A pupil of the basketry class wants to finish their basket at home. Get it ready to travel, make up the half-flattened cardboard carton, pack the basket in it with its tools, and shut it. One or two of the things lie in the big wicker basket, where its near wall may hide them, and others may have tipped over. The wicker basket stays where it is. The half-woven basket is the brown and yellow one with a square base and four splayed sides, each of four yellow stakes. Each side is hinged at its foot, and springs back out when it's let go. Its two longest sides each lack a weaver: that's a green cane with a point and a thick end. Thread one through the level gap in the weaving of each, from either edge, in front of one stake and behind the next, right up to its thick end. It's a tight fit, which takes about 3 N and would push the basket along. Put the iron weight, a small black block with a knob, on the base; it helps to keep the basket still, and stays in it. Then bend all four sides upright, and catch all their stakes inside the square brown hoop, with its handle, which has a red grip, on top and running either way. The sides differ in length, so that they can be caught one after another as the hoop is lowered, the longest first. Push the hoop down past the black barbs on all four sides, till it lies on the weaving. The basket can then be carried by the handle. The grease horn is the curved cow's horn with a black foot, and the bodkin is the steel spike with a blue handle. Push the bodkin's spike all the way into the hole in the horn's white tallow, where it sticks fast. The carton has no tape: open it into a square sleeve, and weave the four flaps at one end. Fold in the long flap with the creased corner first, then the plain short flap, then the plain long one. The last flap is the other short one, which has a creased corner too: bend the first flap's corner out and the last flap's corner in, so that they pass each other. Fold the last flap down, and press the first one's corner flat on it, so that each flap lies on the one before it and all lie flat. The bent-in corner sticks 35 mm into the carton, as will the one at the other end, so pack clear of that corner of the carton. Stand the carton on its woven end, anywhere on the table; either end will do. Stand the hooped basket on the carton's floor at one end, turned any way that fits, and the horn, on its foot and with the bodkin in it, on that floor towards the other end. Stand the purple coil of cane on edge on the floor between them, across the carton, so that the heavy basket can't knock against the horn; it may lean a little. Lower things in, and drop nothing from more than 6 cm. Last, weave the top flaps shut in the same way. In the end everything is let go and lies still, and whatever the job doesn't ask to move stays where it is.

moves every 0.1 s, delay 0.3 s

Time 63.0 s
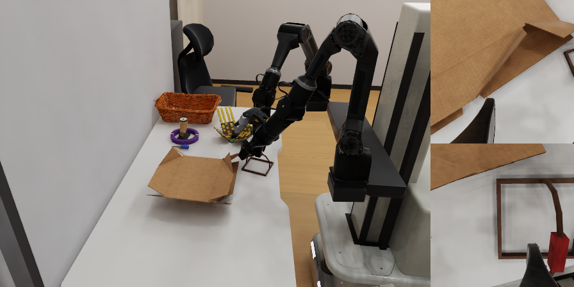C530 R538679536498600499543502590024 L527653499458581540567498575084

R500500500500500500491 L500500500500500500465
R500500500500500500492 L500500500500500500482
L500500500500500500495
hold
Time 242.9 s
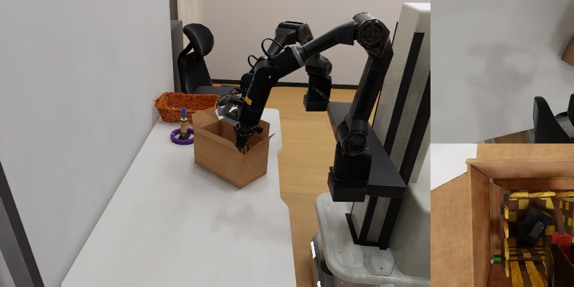C530 R521663523487598484429502571009 L516633475475596510532499595023

R503506503
R503506504
R503506503
R503505503
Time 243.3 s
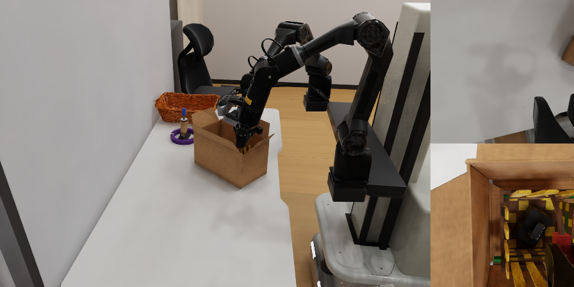C530 R521664523486598484429502571009 L516633475475596510532499595023

R502505503
R502505503
R502504503
R502504503
R502504503
R502504503
R502504503
R502503502
R502503502
R502503502
R502503502
R502503502
R502503502
R501502502
R501502501
R502502501
R501502501
R501502501
R501502501
R501502501
R501502501
R501502501
R501502501
R501502501500499500528
R501502501500499500528
R501500499500499500519
R493486492497500503500
R490480490496500504500
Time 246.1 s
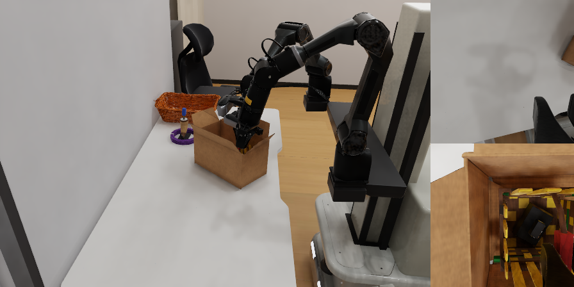C530 R524669526489599488429501571034 L516633475475596510532499595023

R491482492496500503500
R494486494497500502500
R497483497
R500478499
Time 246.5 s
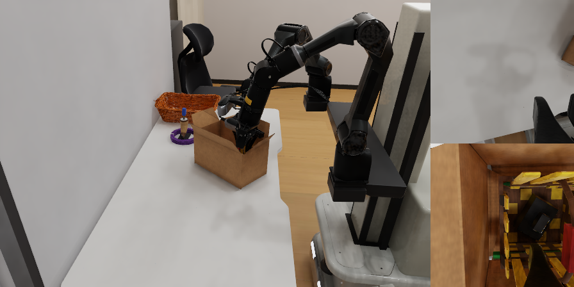C530 R523667524488598486429501571036 L516633475475596510532499595023

R501472500
R501470500
R497478506500501500500
R493485512500502500500
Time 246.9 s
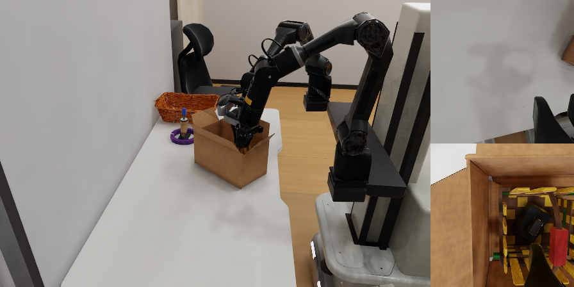C530 R522660524487598485429501571036 L516633475475596510532499595023

R482486528500506501500
R471483543499509502500
R461479559499516504500
R455477566498521506500
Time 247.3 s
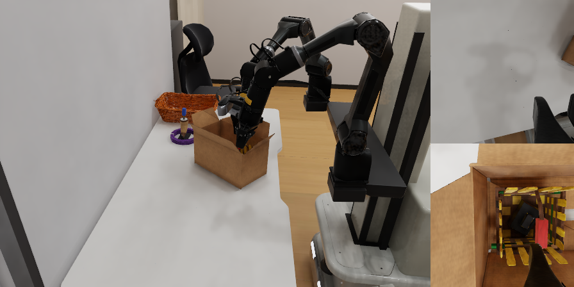C530 R519653526485598485430501572036 L516633475475596510532499595023

R451476568497526508500
R448476568497528509500
R448477568497528510500
R448478567496528510500
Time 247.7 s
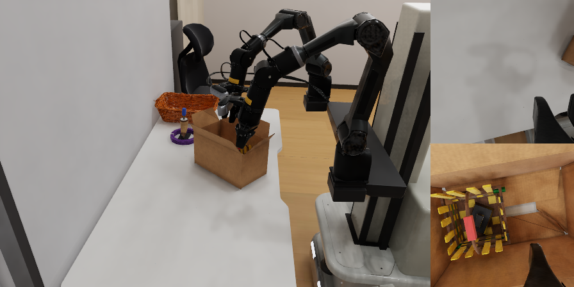C530 R505644547477597487447499585036 L516633475475596510532499595023

R451487561496526510500
R455496556496524510500
R461508550497522509500
R464518547498520508500
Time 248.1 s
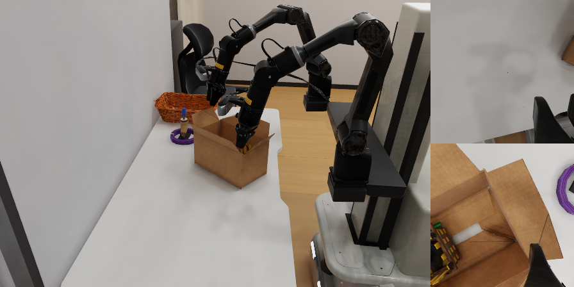C530 R489638569465594494477498597036 L516633475475596510532499595023

R466523546498519507500
R466522546497519507500
R472518537498515506500
R478513528498511505500
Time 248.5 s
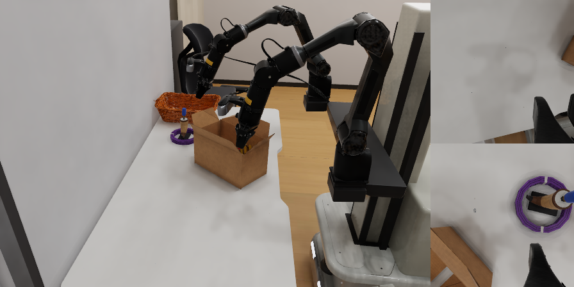C530 R477641585457590502501499600036 L516633475475596510532499595023

R486508514499506503500
R492505506499503502500
R495504502
R496504501
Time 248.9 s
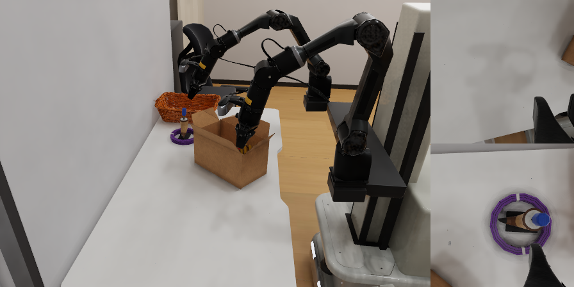C530 R470645595453588507516501599036 L516633475475596510532499595023

R496504502
R497504502
R497503502
R498502501
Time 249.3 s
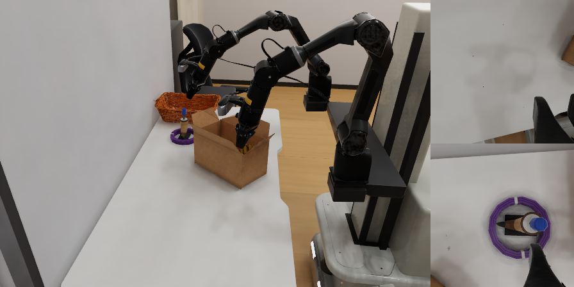C530 R469645595453588507517501599036 L516633475475596510532499595023

hold
hold
hold
hold
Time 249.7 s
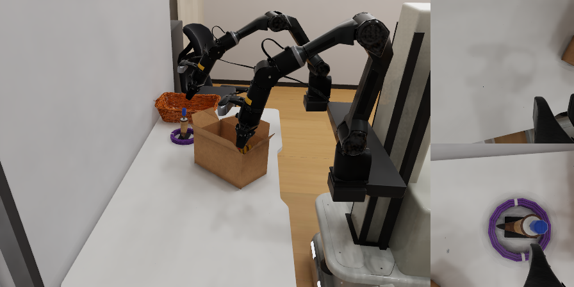C530 R469646596453588507517501599036 L516633475475596510532499595023

R498505500500499500500
R496511501500498500500
R492523502501497500500
R488533502500496500500
R487534502500496500500
R488530502500497500500
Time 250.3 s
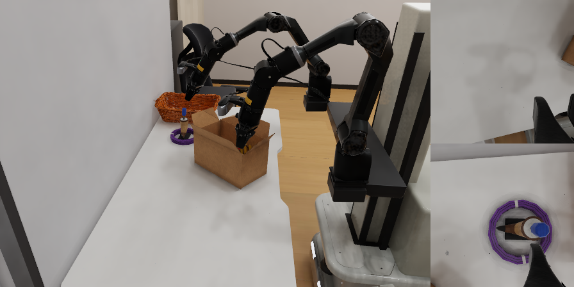C530 R467649596452588507516502599036 L516633475475596510532499595023

R489522500
R491516499
R495509498
R498504498
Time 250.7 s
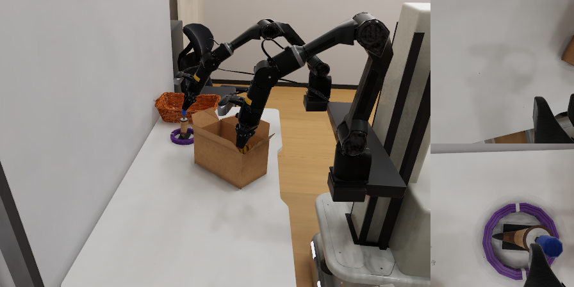C530 R463661598452588506513501599036 L516633475475596510532499595023

hold
hold
hold
hold
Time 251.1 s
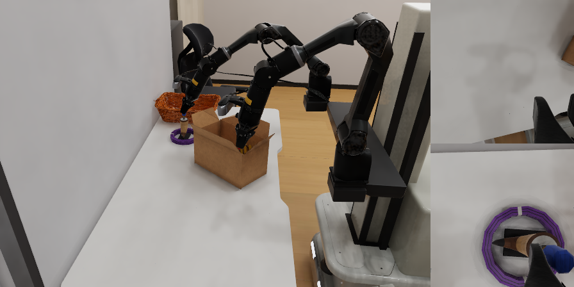C530 R462663597452587506513501599036 L516633475475596510532499595023

hold
hold
R500500499500500500464
R500500499500500500464
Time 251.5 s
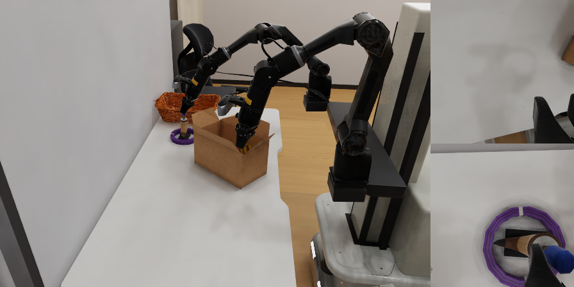C530 R462663597452588505513501599036 L516633475475596510532499595023

R500500498500500500480
R500500498500500500484
R500500499500500500484
R500500498500500500484
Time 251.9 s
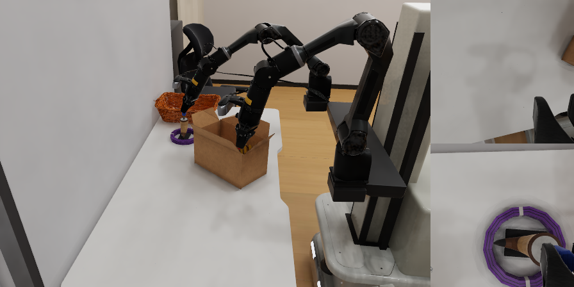C530 R462663597452588505513501599017 L516633475475596510532499595023

R500503499
R499506499
R499509499
R500512500
R502514500
R504517501
R507519502501500496490
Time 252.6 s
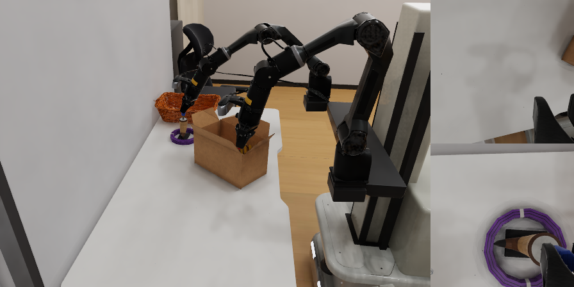C530 R461663597451587505512502599016 L516633475475596510532499595023

R509522502501500495490
R509522502501500495490
R510521502501500495490
R510521502501500495490
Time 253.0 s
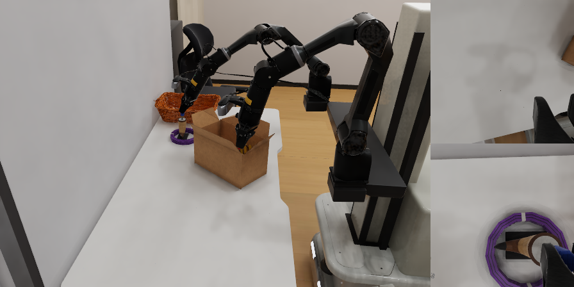C530 R460663597450586504512502599016 L516633475475596510532499595023

R508516502501500496490
R505512501501500497490
R506512501
R506513501
R506513501
R506513501
R506513502
R507513501
R507512501
R506512501
R506511501
R506510502
R506510501
R506509501
R506509501
R506508501
R505506501
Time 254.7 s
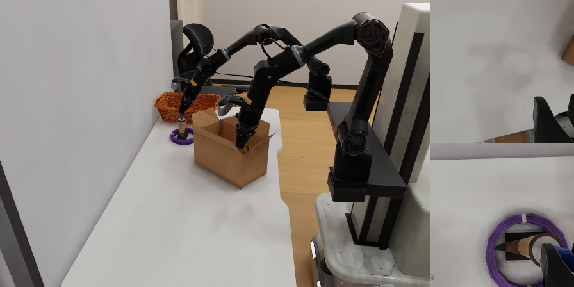C530 R460664597449586505512502599016 L516633475475596510532499595023

R503501501
R503501501
R503500501
R502500501
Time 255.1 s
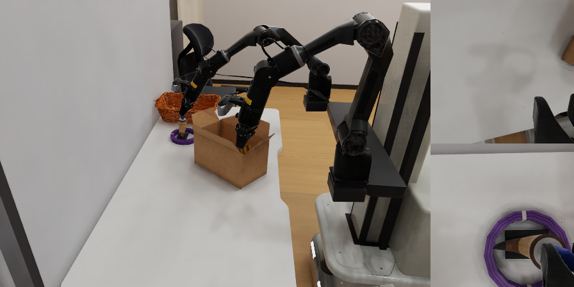C530 R460666597450587505512501599016 L516633475475596510532499595023

R502501501
R502500501
R502500501
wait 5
R501496501
R501491501
R501479501
R499467501
R495460499499500503490
R488453498499499507490
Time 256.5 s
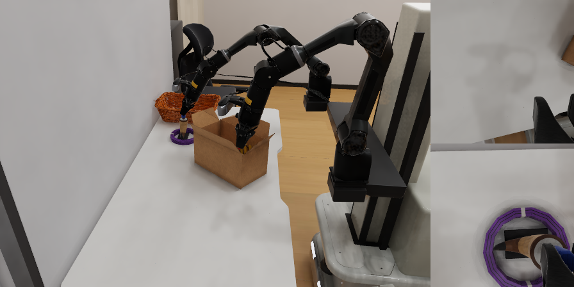C530 R462666597453588505512500599016 L516633475475596510532499595023

R481454496498499510490
R477458496498499512490
R476463496498499512490
R476464496498499512490
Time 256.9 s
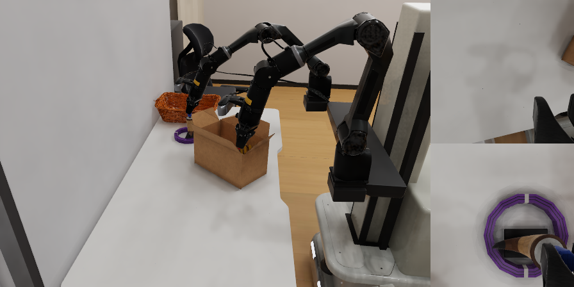C530 R468663598461592507514498599016 L516633475475596510532499595023

R476464496498499512490
R476464496498498512490
R478468497499499511490
R484478497499499508490
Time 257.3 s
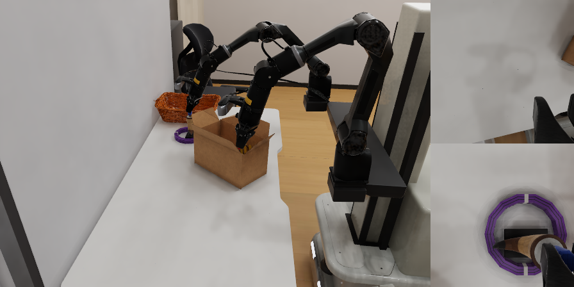C530 R467662598461592507514499599016 L516633475475596510532499595023

R491489498499499505490
R496497499
hold
hold
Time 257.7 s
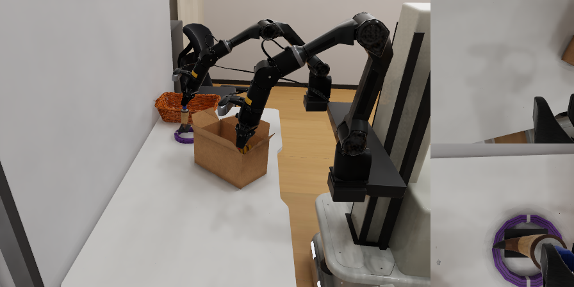C530 R462654597453588505513501599016 L516633475475596510532499595023

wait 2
R501494498
R502488497
R505469491500499500490
R508454486501498499490
R511440479501497499490
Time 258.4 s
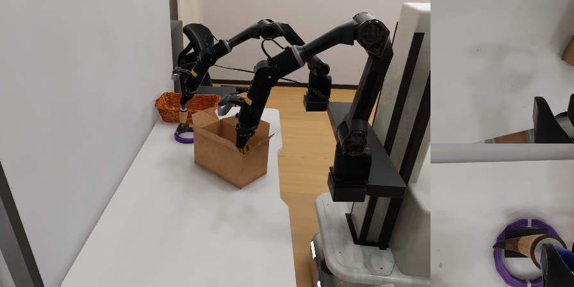C530 R461653597451587505512502599016 L516633475475596510532499595023

R514434473501496498490
R521439462500495498490
R526446454500495497490
R530452448501496497490
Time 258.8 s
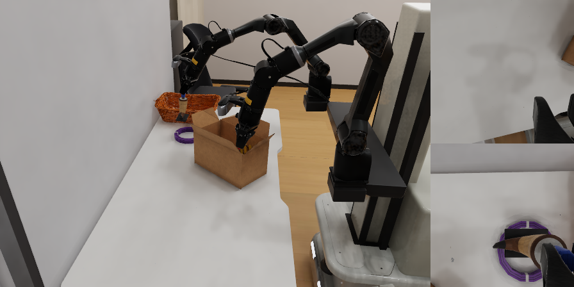C530 R463635593450587505511501599016 L516633475475596510532499595023

R532455446501497497490
R535462445501497497490
R538468445501497497490
R540482445501497497490
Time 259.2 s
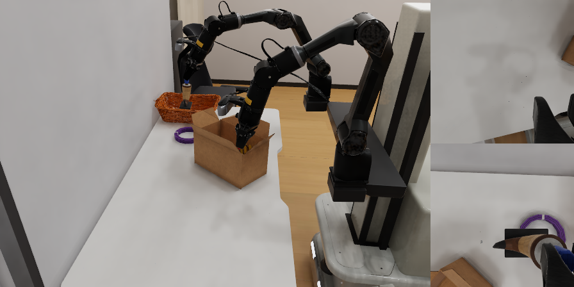C530 R470617577451587501504501600016 L516633475475596510532499595023

R542492445502498498490
R537508455502498498490
R532521465502499498490
R524530475502499498490
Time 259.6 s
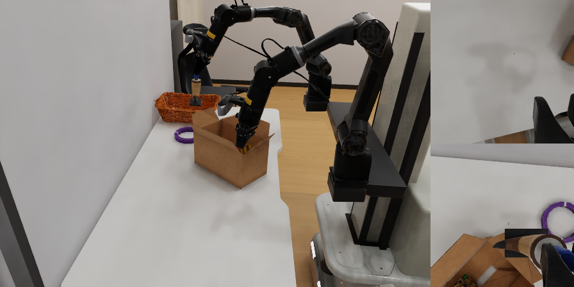C530 R481608557451587498499502600016 L516633475475596510532499595023

R516532481
R511526486501499501490
R509521488
R506512492
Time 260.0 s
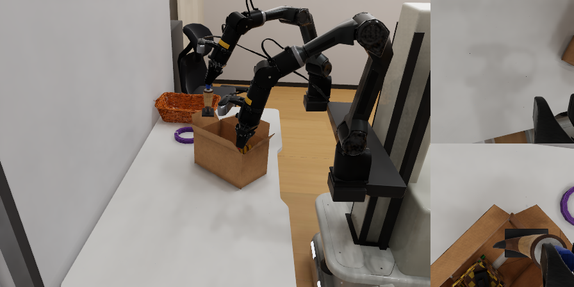C530 R490616547454589498498501600016 L516633475475596510532499595023

R504505495
R503502498
R502502499
R503501499
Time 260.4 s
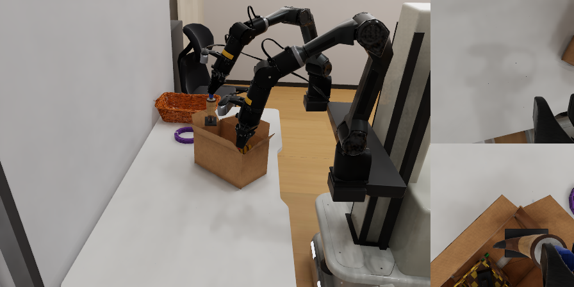C530 R492621544453588498497501600016 L516633475475596510532499595023

R503501499
R502501499
hold
hold
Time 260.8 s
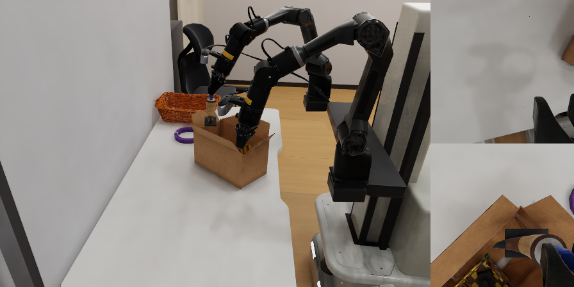C530 R492621544453588498497500600016 L516633475475596510532499595023

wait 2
R501509499500499499490
R501517498
R500532497
R499544495500498499490
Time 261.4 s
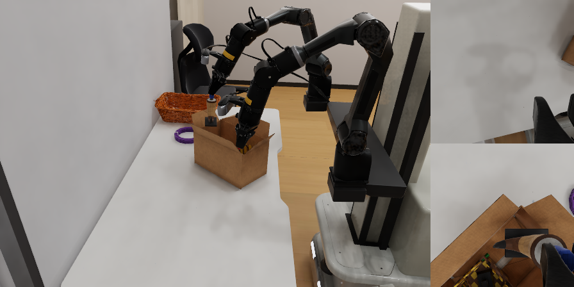C530 R493622544453588499497500600016 L516633475475596510532499595023

R499553495
R499556496
R499552498
R499549498
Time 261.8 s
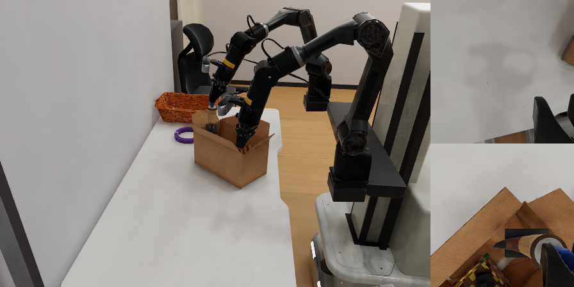C530 R493633543454589498495500600016 L516633475475596510532499595023

R499545499
R499543499
R499539500
R499535500
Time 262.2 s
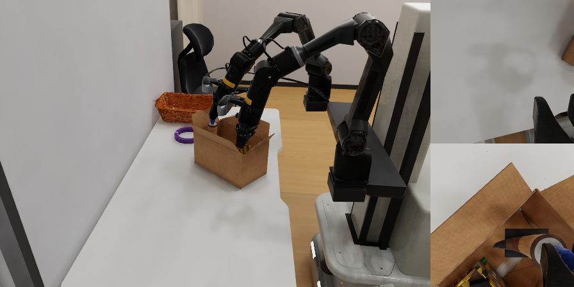C530 R493648543454589498495500600016 L516633475475596510532499595023

R499530501
R499526501
R500522502
R500519503
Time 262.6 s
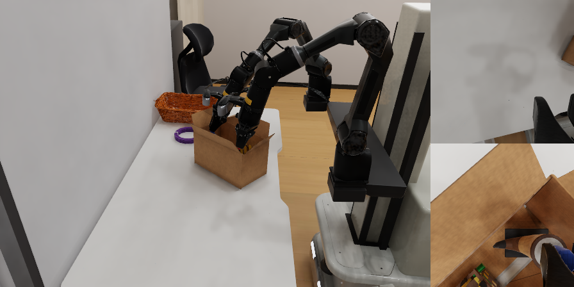C530 R493659543453588498494500600016 L516633475475596510532499595023

R501518503
R501517504500501498490
R503517505501501497490
R505519506502501496490
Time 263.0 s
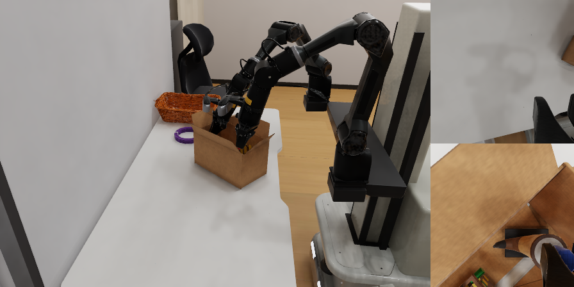C530 R493664542453588497494500600016 L516633475475596510532499595023

R506519506502501496490
R505518506502501496490
R504516505501501497490
R504514504
R503511503
R502509503501500498490
R502510503
R502510503
R502510503
R501510504
R501510504
R502509503
R502509502
R502508502
R502508502
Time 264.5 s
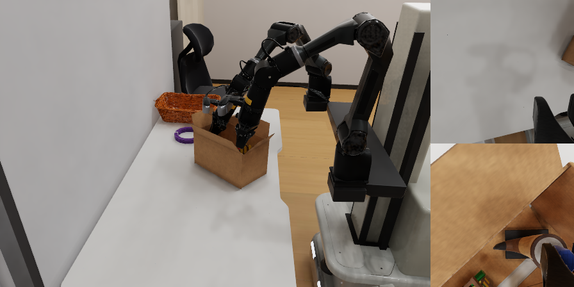C530 R493664542452588497494500600016 L516633475475596510532499595023

R503508503
R503507503
R503507502
R503507502
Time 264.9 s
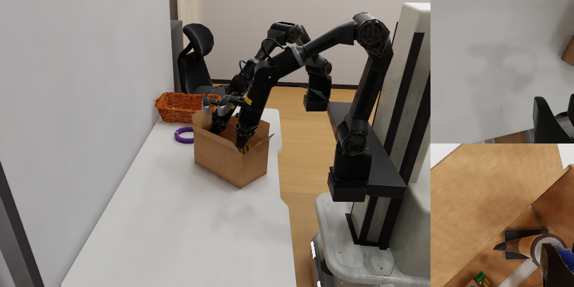C530 R493664542452588497494501600016 L516633475475596510532499595023

R503507502
R503507502
R503507502
R503507502
R503507502
R503507502
R501504502500501499517
R500501501500501499516
R500501501500501499512
R497490499
R494478499
R494470499
R492456502500503503500
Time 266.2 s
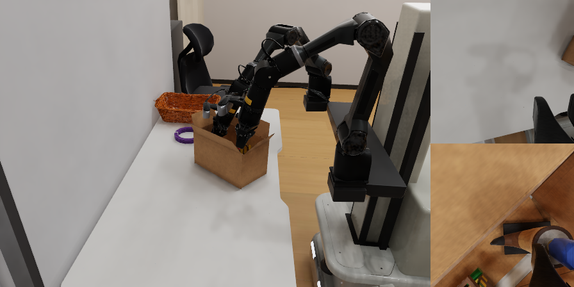C530 R494669542456590498495500600032 L516633475475596510532499595023

R490442505499506503500
R486433517499514503500
R483430529498521502500
R482431545498529501500
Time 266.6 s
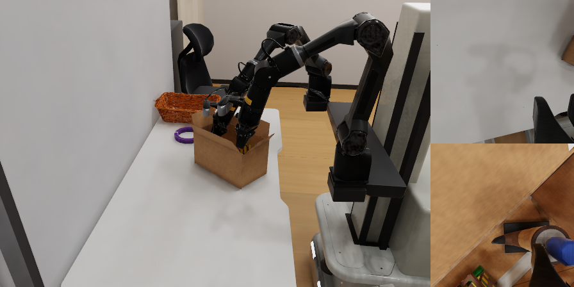C530 R494663543456590499497500600032 L516633475475596510532499595023

R482433555498533501500
R485446564498536501500
R487458569498537501500
R490488566498537500500
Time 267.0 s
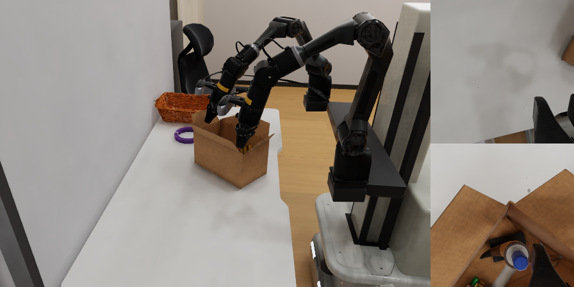C530 R488646554458590509523501597032 L516633475475596510532499595023

R491512561498537500500
R492530553498536500500
R493539549498534500500
R495539541499531501500
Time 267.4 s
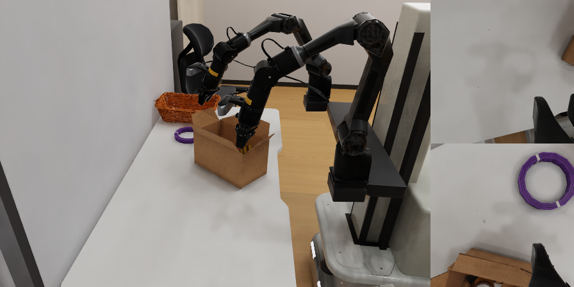C530 R483644575466591524560502580032 L516633475475596510532499595023

R495536533500529502500
R494533524500526503500
R494532520500525503500
R495521516500519503500
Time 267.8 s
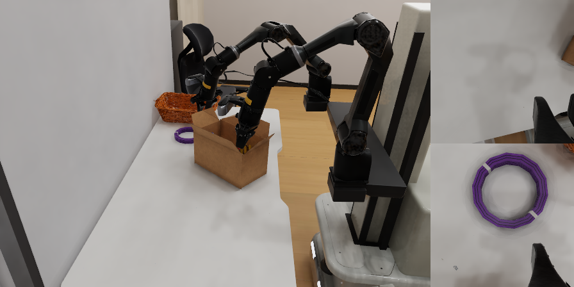C530 R482663590480592533585499553032 L516633475475596510532499595023

R496512513500515503500
R496498508501509502500
R495490504501505503500
R495485503501503502500
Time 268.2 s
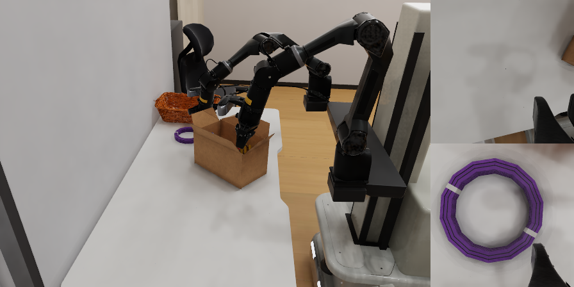C530 R482677595488593536595500532032 L516633475475596510532499595023

R496484503501502502500
R496484503
R497485503
R496486502
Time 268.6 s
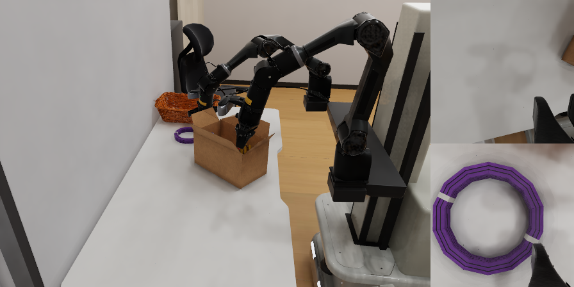C530 R482678595489592536596500530032 L516633475475596510532499595023

R496488501
R497492501
R498496501
R499498501
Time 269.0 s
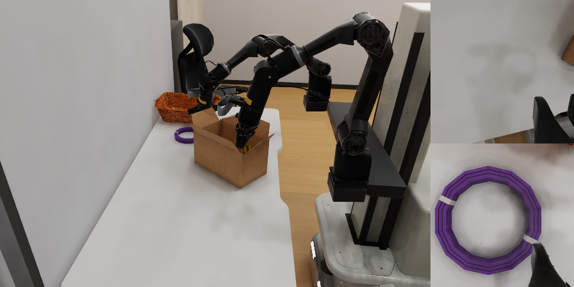C530 R482675596489592537596501528032 L516633475475596510532499595023

hold
hold
hold
R499507502
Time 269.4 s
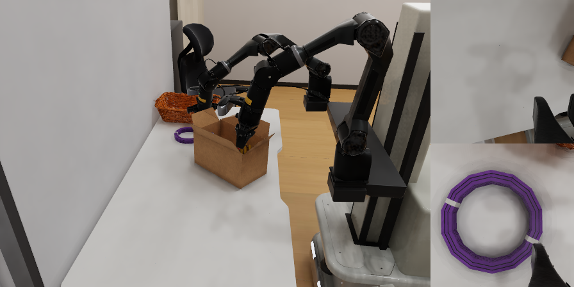C530 R481674596488592537596501528032 L516633475475596510532499595023

R498513505
R496527509501500501500
R495540512502500501500
R495544512
R495540510
R496531507501500501500
R496526505
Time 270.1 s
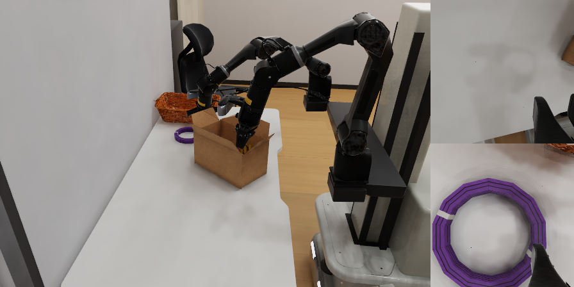C530 R480683600488591540596501527032 L516633475475596510532499595023

R497517502
R498511500
R499508499
R499507498
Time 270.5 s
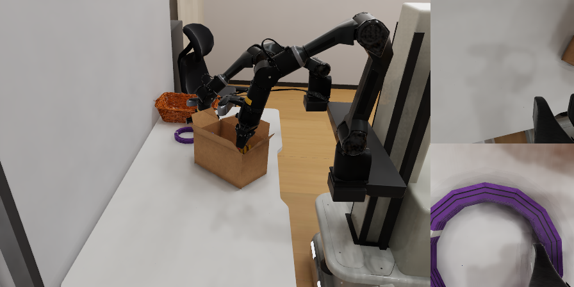C530 R479690603488590541596501527032 L516633475475596510532499595023

R500507498
R500507498
R500506498
R501504499
